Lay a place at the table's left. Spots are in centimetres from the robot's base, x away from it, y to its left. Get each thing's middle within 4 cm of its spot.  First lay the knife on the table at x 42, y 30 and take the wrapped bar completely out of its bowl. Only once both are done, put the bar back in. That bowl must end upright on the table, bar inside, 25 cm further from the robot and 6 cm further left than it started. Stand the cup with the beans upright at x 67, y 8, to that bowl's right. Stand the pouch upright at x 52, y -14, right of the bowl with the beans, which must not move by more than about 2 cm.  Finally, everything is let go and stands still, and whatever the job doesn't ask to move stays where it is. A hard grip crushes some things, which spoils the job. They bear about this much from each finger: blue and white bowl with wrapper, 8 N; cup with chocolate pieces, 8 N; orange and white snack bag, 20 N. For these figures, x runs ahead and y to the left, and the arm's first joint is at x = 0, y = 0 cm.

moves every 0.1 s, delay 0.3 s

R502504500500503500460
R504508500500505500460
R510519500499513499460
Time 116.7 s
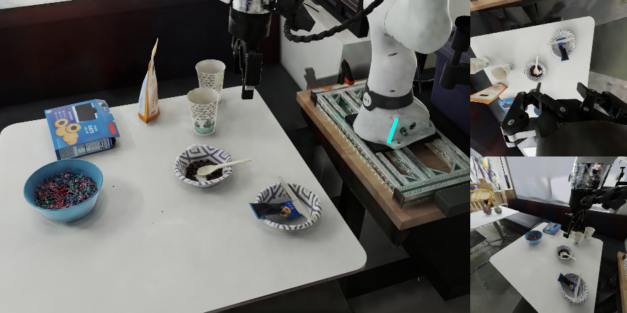C540 R501631465492600500516502401089e605539530

R515528499499520500460
R523543498498530499468
R530553499498538499478
R534562500498544499488
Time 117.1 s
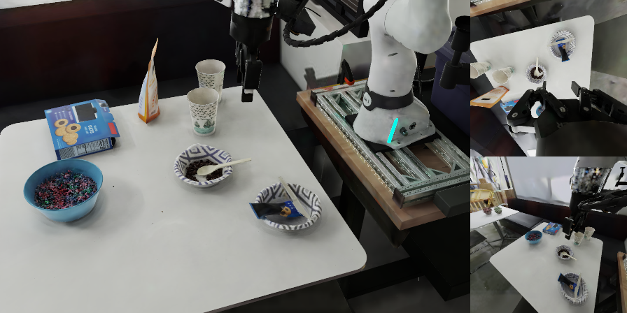C540 R503635466493600501507502400056e605539529

R536566502498547499500
R537568502497549499500
R536569503497551499500
R535567503497550499500
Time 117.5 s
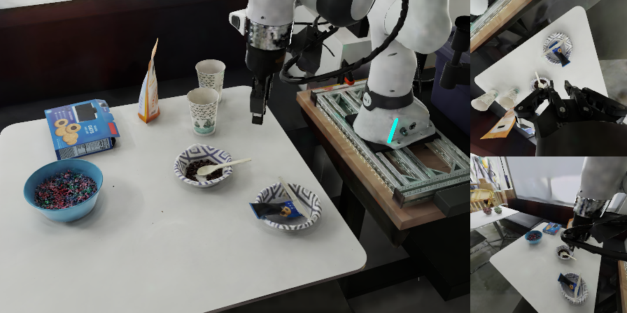C540 R512650465496600502473501404034e605539528

R533565503498548498500
R528555502498542498500
R523547500498536499500
R515534499498527499500
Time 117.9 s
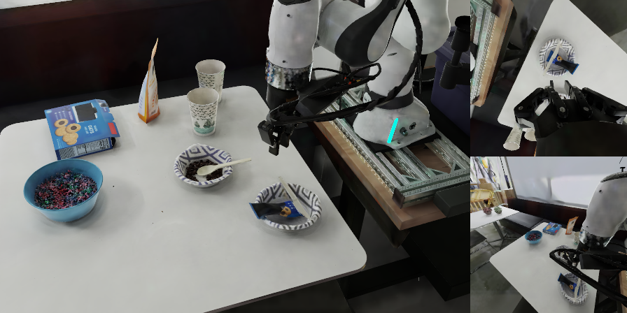C540 R523671465498600502430500428034e603539524

R510524499498520499500
R504513499498512500500
R501506499499507500500
R499502499499505500500
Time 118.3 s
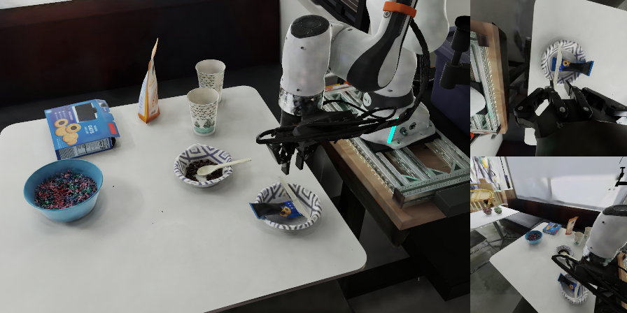C540 R531685466500600501410501456034e597540521

R499500499499503500500
hold
hold
hold
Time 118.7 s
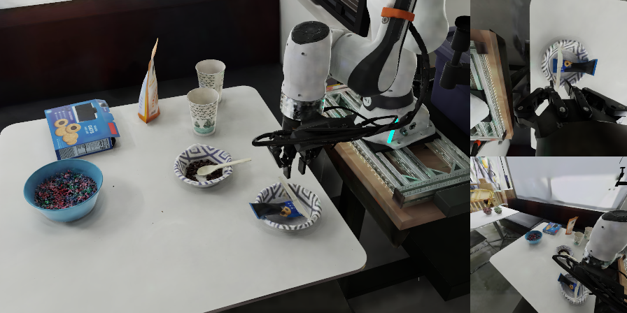C540 R532687466501600501408501461034e594540520

hold
hold
hold
hold
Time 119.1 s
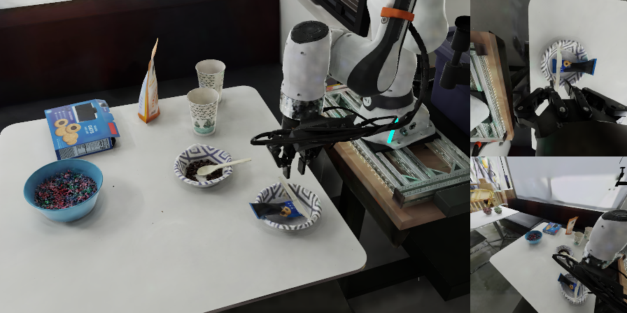C540 R532687466500600500407500463034e594540520

R499504500
R499508500
R498520499
R497530500
R497538500
R499541499
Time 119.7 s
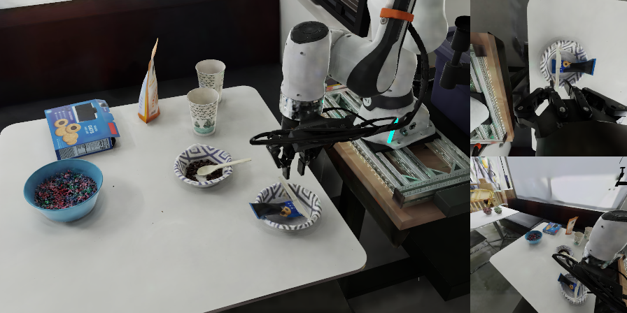C540 R531688465500600499407500464034e592540519

R500535498
R500528497
R497517497
R495509497
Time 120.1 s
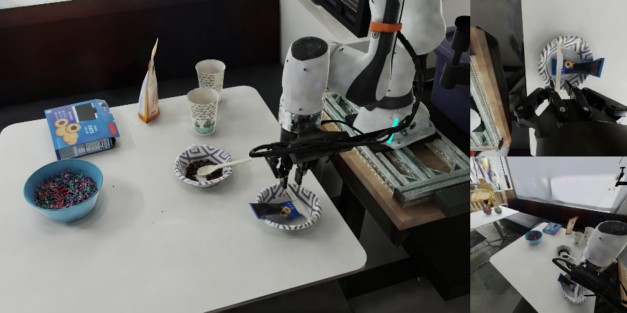C540 R531697466499600500407499464034e582542518

R495504497
R495502498
R495501498
R496501499
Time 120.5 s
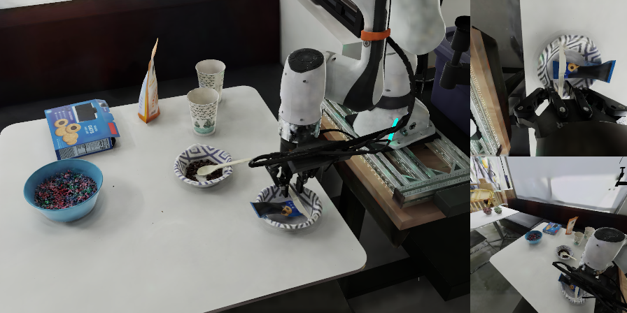C540 R532702466501600499407501464034e573544517

R499501499
hold
hold
hold
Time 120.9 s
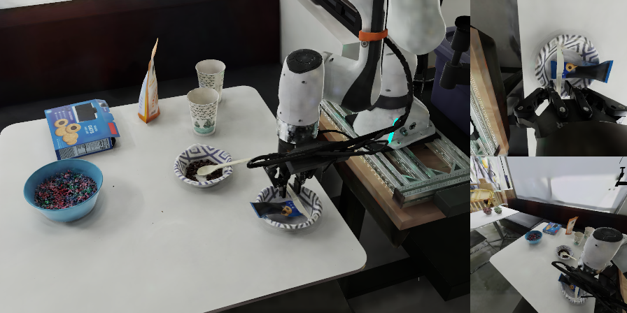C540 R530702465500600499407500464034e572544517

hold
hold
hold
R500499501501500500467
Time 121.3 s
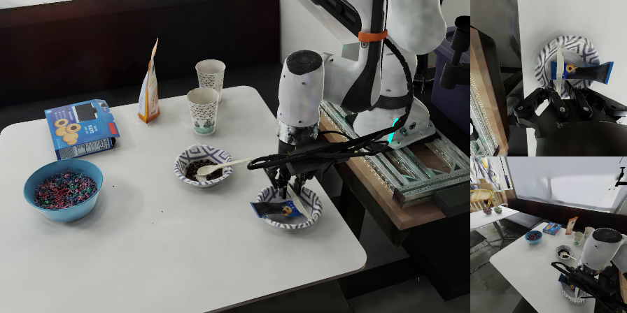C540 R531703465500600499407500463034e572545517

R500499501501500500467
R500499501501500500469
R500499501500500500480
R500499501500500501489
R500499501500500501489
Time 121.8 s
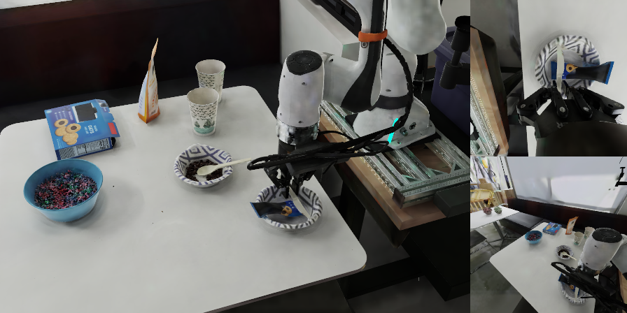C540 R531703465501600500407500463016e572545517

R500494501500500501489
R500489501
R499474499500498500490
R500460498500496500490
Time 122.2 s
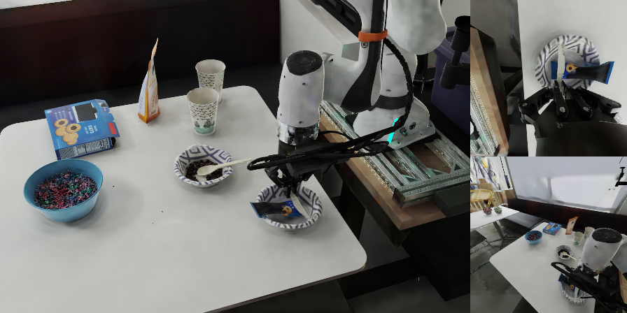C540 R531703465500600500407500463012e572545517

R496455491500485501490
R493454485500475503490
R491467476500464502490
R492481468500457501490
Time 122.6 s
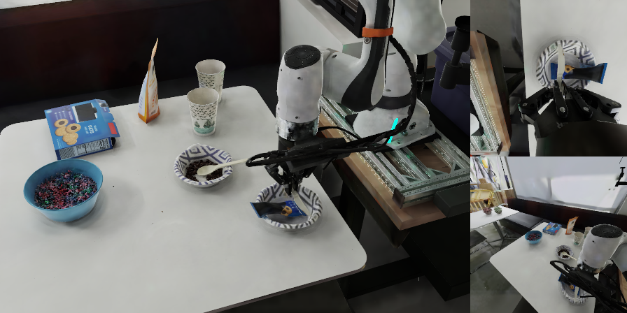C540 R531697463502600500407502462012e577543517

R492494462500452499490
R491503458500449498490
R490509455500448497490
R490512452500447496490
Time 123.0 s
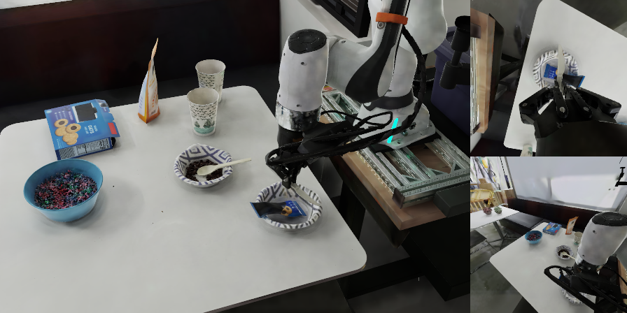C540 R528687456498600501426499433012e586541517

R490513451499447496490
R490513450499447496490
R490516449500447496490
R490519449500448496490
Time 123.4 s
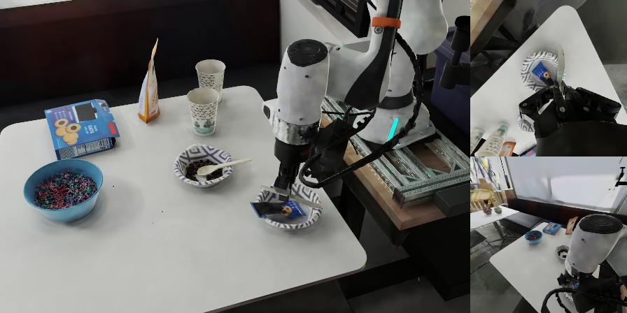C540 R525687444497600501470500405012e577544515

R491531453500453496490
R492542457499458496490
R495550469499471496490
R496554479499481496490
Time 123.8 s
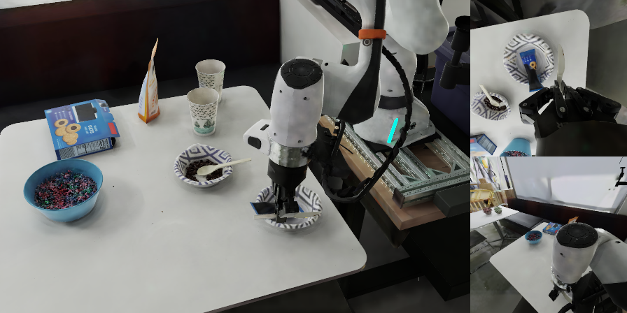C540 R522690432497600501522502402012e565549511

R498545485498489497490
R498534487497493498490
R498519488497496499490
R498509489497497499490
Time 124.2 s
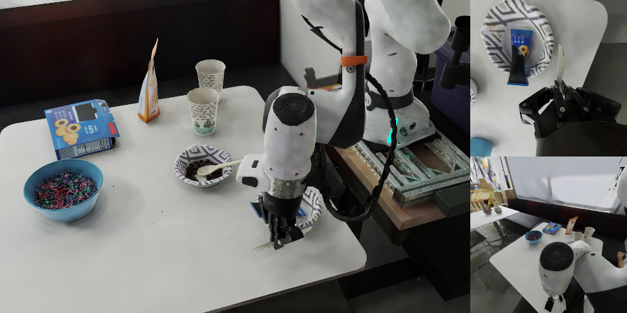C540 R520703425499600503548503412012e552558505

R499502489497497500490
R499501490497497500490
R500501492497497500490
R500501493497498499490
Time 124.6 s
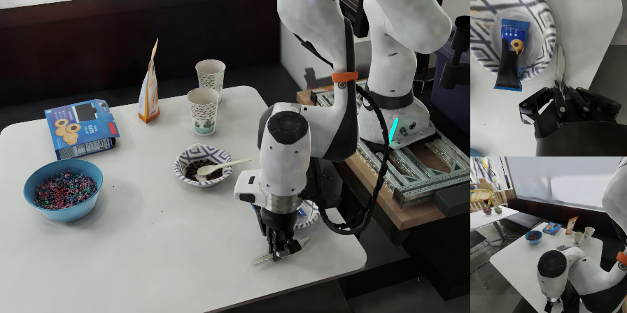C540 R520709424500600503550502413012e548563502

R500502495497498499490
R500502496
R501502498
hold
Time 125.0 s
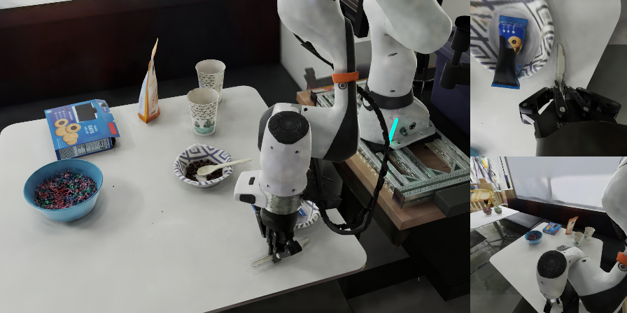C540 R520709423500600502551502414012e548563502

hold
hold
hold
R500499500500501500517
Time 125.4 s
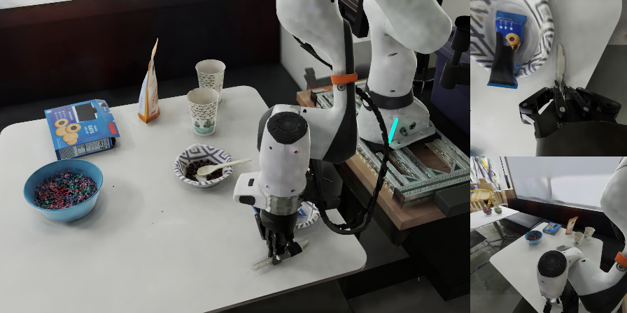C540 R520709422500600500552500415012e547564502

R500499500500500500517
R500499500500500500517
R500499500500500500508
R500494500
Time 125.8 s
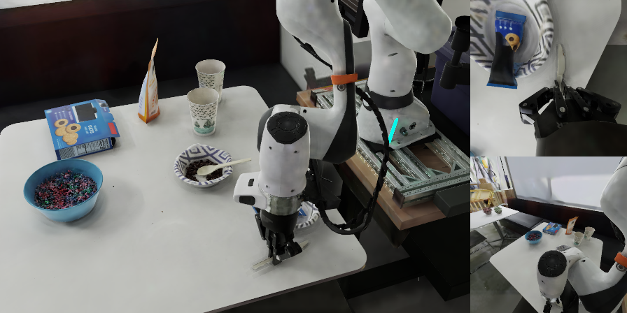C540 R520709422500600500552500415016e547564502

R500488500
R501472503
R502456506
R504446523502502501533
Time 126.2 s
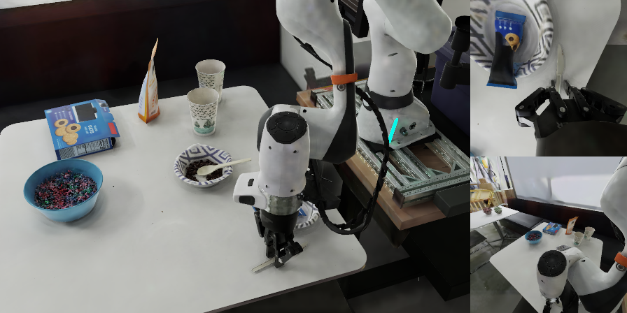C540 R520709422501600500552499415029e548563503

R507443541503503502533
R513457568504505502530
R517473588505507502521
R518487592505507503511
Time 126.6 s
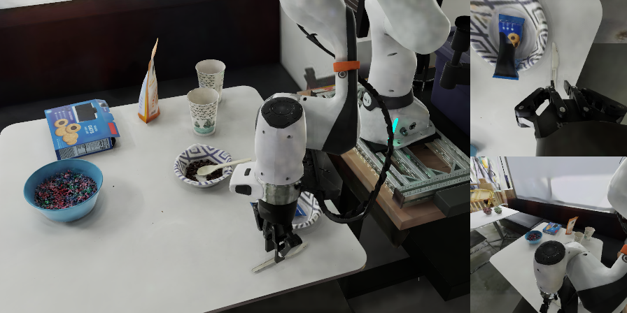C540 R519700420502600496550495414036e551559506

R518495586504507504500
R515497567504505504500
R513496551503504504500
R509495532503502504500
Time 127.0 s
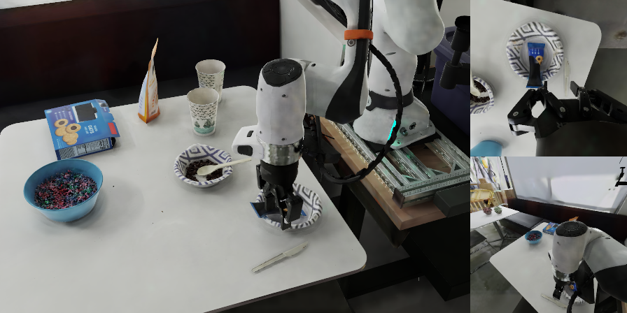C540 R522692441504600497543496410062e564548515

R506495520502501503500
R505496514502500503500
R504497511502500502500
R504497510
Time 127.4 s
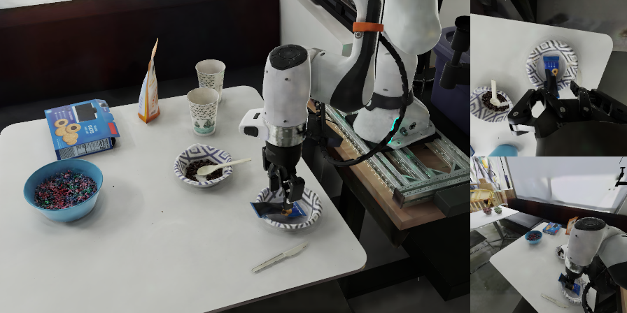C540 R524692450503600498540497409062e571545517

R503497510
R503497509
R502497507
R501498504
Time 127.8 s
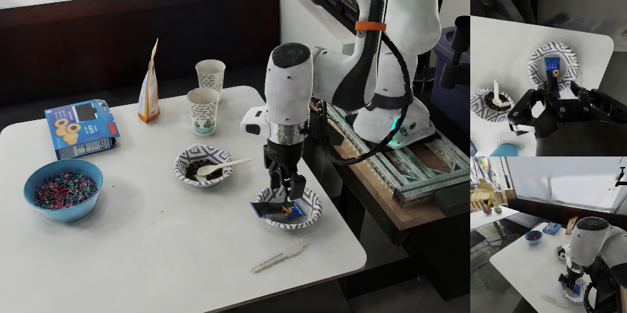C540 R524692452502600499540498409062e574544517

hold
hold
hold
R500501498
